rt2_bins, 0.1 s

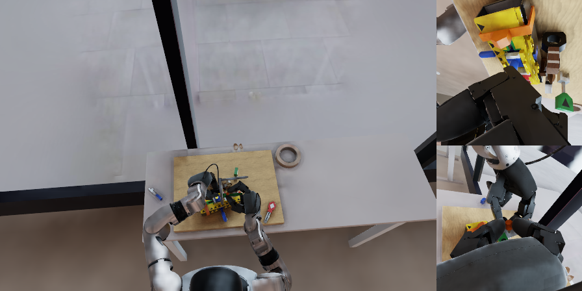R 320 -46 182, 44 86 -26, 86 -33 39, 9, tips -10 68 124, -10 86 122, -47 34 57. L 345 2 138, -21 -64 -74, 97 -6 -23, 15, tips 23 67 119, 27 89 124, 51 33 44. Camera -41 -21 1173, 49 0 -87, -3 -100 -2

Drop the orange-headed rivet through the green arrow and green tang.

0 128 128 128 128 128 128 255 128 128 128 128 128 128 128 128 128 128 128 128 128 128 128 255 128 128 128 128 128 128 128 128 128
